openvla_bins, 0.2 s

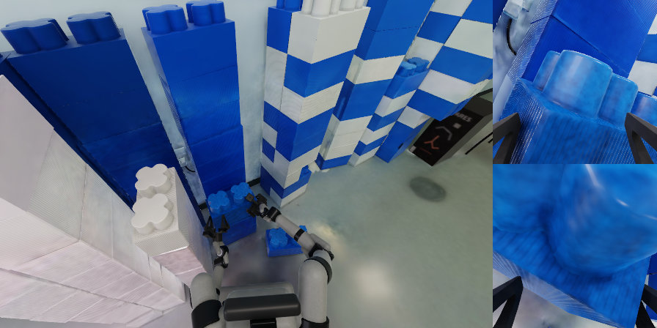R 35 252 1230, -47 0 88, 58 -76 31, 90. L -177 317 1151, -9 -95 30, 89 -21 -41, 90. Camera 1546, -3 -67 -75

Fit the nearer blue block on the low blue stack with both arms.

129 131 132 127 128 127 254 128 131 131 127 129 129 253
